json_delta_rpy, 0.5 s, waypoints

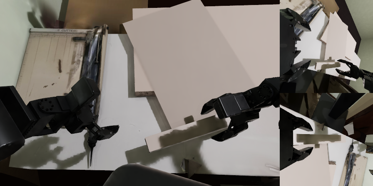R 319 -171 115, -15 39 -91, 94 35 -1, 45. L 341 127 170, 34 -55 -76, -85 -53 0, 82. Camera 145 35 838, 35 2 -94, 5 -100 0

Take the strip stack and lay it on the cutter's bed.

{"right": {"position": {"x": 26.7, "y": 75.6, "z": 2.9}, "rotation": {"roll": 0.2, "pitch": -0.6, "yaw": -0.2}, "grip": 0.37}, "left": {"position": {"x": -4.6, "y": -54.8, "z": -5.5}, "rotation": {"roll": -0.1, "pitch": -0.4, "yaw": -8.8}}}
